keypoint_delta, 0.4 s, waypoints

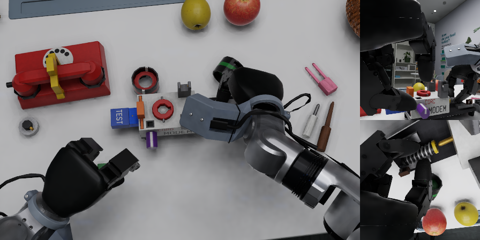R 79 734 285, -28 96 -4, -11 1 99, 14, tips 5 73 125, 4 94 121, -41 42 60. L -82 670 158, 51 72 48, -66 68 -33, 29, tips 5 -65 119, 1 -107 125, -40 -49 61. Camera 776, 0 94 34, 100 0 0

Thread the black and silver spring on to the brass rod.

R497500499498500514501500485i500500500 L500500500496504498504496502t500499500i500500500
